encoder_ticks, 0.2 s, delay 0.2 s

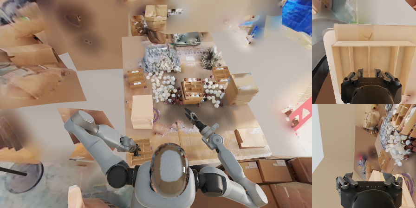R joints -78 35 23 124 130 -12 8, 485 -140 337, 77 63 -11, 3 -21 -98, 87. L joints 138 40 -41 -128 116 -16 9, 239 183 33, 6 -28 -96, 98 19 1, 33. Camera -108 40 1422, 51 3 -86, 7 -100 0
1157,2449,2311,3463,3525,1911,2141,87,3621,2508,1585,597,3370,1866,2151,33

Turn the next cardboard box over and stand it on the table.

1157,2449,2311,3463,3525,1911,2141,88,3423,2409,1753,542,3464,1900,2058,34
